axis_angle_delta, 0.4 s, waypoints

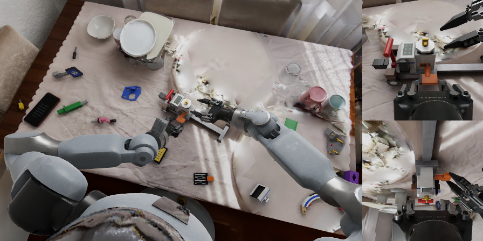R 470 114 129, 6 86 -50, -100 7 0, 57. L 406 158 58, 70 -7 -71, -9 -100 1, 42. Camera 100 -12 1011, 31 16 -94, 46 -89 0

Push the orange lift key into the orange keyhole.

right position: 0.0 0.0 0.0; rotation: -0.01 -0.44 -0.90 0.1; gripper: 5.7
left position: 0.9 0.0 0.0; rotation: 0.60 0.26 0.76 0.1; gripper: 0.0
